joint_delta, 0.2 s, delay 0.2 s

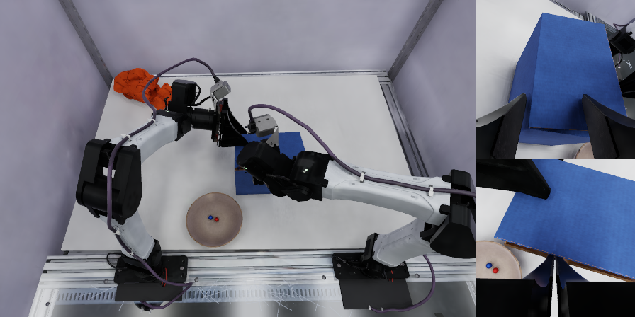R joints 66 86 72 -37 38 36, 229 2 194, 76 22 -61, 28 -96 1, 0. L joints -17 101 68 -5 74 8, 324 39 191, -6 -99 -16, -87 -3 49, 65. Camera -137 47 855, 50 1 -86, -1 -100 -2

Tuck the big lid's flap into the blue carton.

R501496500497501505500 L496488490508475493499
